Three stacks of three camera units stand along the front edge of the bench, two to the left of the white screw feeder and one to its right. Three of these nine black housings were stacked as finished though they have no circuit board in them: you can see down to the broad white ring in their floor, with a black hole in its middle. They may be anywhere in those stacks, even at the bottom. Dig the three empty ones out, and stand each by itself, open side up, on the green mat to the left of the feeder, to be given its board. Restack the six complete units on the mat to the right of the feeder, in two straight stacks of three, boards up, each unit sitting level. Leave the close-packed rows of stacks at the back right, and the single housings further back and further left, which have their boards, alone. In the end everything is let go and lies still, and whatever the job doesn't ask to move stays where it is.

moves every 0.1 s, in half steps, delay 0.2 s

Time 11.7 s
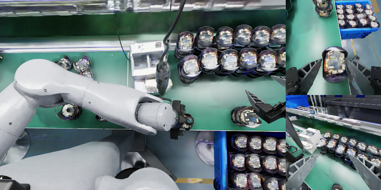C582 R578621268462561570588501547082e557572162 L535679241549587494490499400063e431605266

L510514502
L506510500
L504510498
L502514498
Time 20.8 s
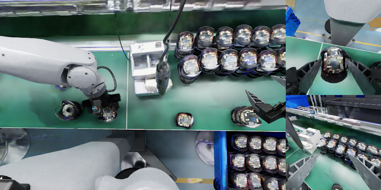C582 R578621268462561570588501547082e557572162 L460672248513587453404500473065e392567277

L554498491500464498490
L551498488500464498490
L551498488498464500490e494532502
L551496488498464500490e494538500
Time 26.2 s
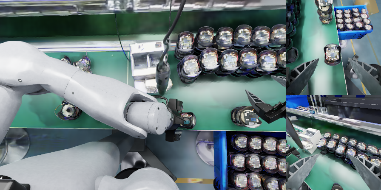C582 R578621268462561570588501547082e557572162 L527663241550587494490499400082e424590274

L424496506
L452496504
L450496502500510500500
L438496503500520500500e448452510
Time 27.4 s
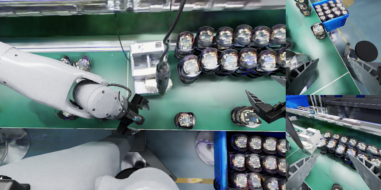C582 R578621268462561570588501547082e557572162 L490660243543586474449500414082e397568278

L430496511500536502500e463472490
L431496513502538500500e463480490
L433496513500536500500
L431496515500536500500
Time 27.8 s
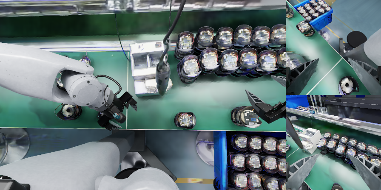C582 R578621268462561570588501547082e557572162 L474659244533586462424500435082e389560275

L431496515502536500500
L431496513502536502500
L432494511500536502500
L433496513500536500500e471496489
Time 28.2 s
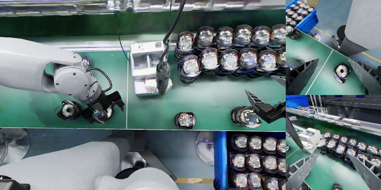C582 R578621268462561570588501547082e557572162 L462658245522587455411500455082e385556274

L433496513502536500500e469500489
L432496511500536500500
L432496509500538500500
L430498511500538500500
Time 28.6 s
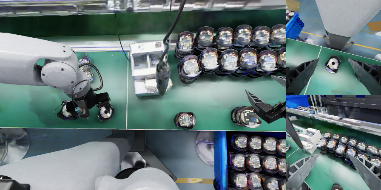C582 R578621268462561570588501547082e557572162 L446657247507587451401500485082e380555271

L430500509500538500500
L430502509500536502500
L432500507500536502500
L458500504500522500500e480506493
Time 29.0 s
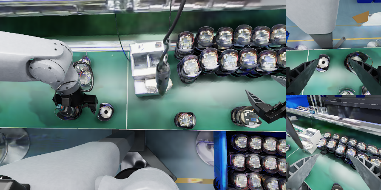C582 R578621268462561570588501547082e557572162 L434657249495587450400500510082e376554270

L464500504500518500500e478510493
L460502502500524500500
L460502502500522500500
L474502499498514500500
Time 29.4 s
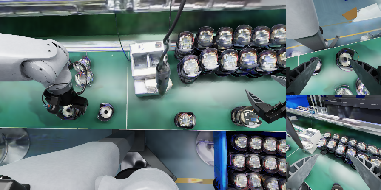C582 R578621268462561570588501547082e557572162 L425657250486587453404500527082e373554268

L478500501500508500500
L478502503500508500500
L478500501500508500500
L480500501500506500500
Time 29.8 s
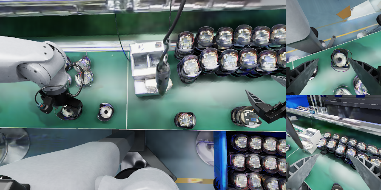C582 R578621268462561570588501547082e557572162 L420657250482587454407500536082e370554267

L482500501500506500500
L482502503
L482502503500506502500
L486500501
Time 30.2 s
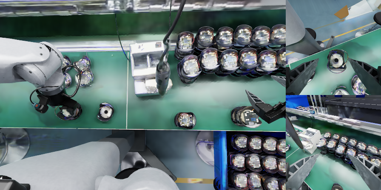C582 R578621268462561570588501547082e557572162 L417657251481587454408500538082e369555266

L492500500
L496500500
hold
hold
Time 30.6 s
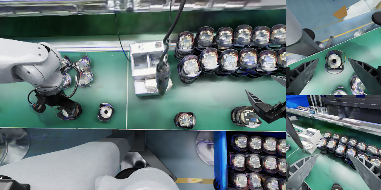C582 R578621268462561570588501547082e557572162 L415657251480587454408499540082e368555266

hold
L501514514500502500500
L505526526500504498500
L509538520
L506542508
L504540500
L502534498
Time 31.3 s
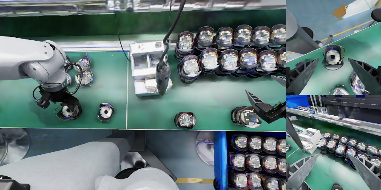C582 R578621268462561570588501547082e557572162 L416664255479587455409500542082e370559268

L502528498
L502522498
L502512498498500500460
L502506500500500500460
